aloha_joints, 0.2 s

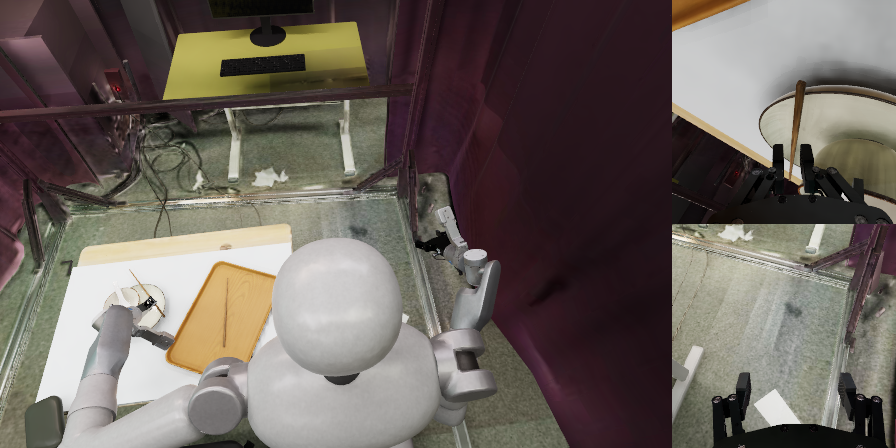R joints -2 9 25 -116 -27 53 61, 462 -329 162, 77 22 -60, 27 -96 -1, 69. L joints 46 72 -28 -88 64 -33 -20, 368 583 76, 55 5 -83, -58 74 -34, 13. Camera -161 12 1260, 54 -4 -84, -11 -99 -2
[0.802, 1.257, -0.486, -1.537, 1.113, -0.577, -0.353, 0.18, -0.041, 0.160, 0.445, -2.016, -0.470, 0.921, 1.071, 1.00]

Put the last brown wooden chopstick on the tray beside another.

[0.784, 1.280, -0.441, -1.520, 1.106, -0.553, -0.333, 0.17, -0.041, 0.160, 0.445, -2.016, -0.470, 0.921, 1.071, 1.00]
